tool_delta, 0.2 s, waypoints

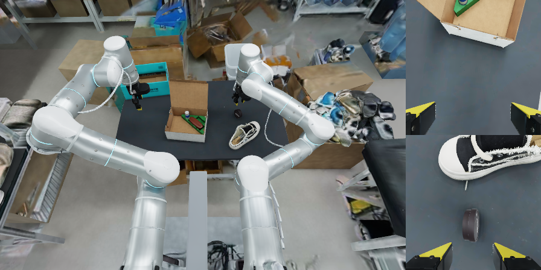R 221 1110 953, -1 100 1, -88 0 -48, 45. L -409 996 857, 0 100 0, 12 0 -99, 85. Camera 1266, -2 85 53, 100 2 0

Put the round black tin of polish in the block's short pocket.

R501500518501501501499 L500500500500500500501
